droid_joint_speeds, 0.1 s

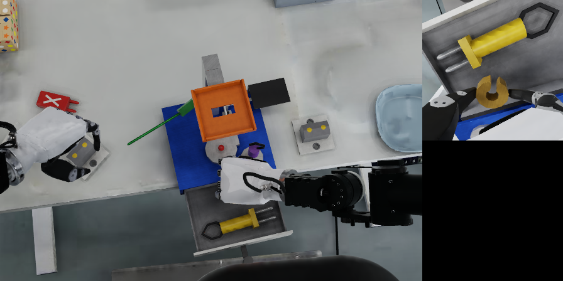R joints 70 -17 -24 80 -129 -11 -3, 325 -36 49, 0 -1 -100, 18 98 -1, 35, tips -15 117 192, -16 178 201, -26 128 150, -48 134 144, -69 139 137. L joints -76 65 15 -102 78 1 -3, 367 222 192, -26 -59 -77, 91 -41 0, 33, tips 57 128 193, 60 184 201, 60 136 146, 80 139 136, 101 145 128. Camera 95 35 1181, 29 -1 -96, -5 -100 0

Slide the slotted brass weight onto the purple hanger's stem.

[0.10, -0.17, -0.05, 0.44, 0.02, 0.20, -0.30, 0.82, 0.000, 0.000, 0.000, 0.000, 0.000, 0.000, 0.000, 0.000, 0.000, 0.000, 0.000, 0.000, 0.000, 0.000, 0.000, 0.00, 0.00, 0.00, 0.00, 0.00, 0.00, 0.00, 0.62, 0.000, 0.000, 0.000, 0.000, 0.000, 0.000, 0.000, 0.000, 0.000, 0.000, 0.000, 0.000, 0.000, 0.000, 0.000]
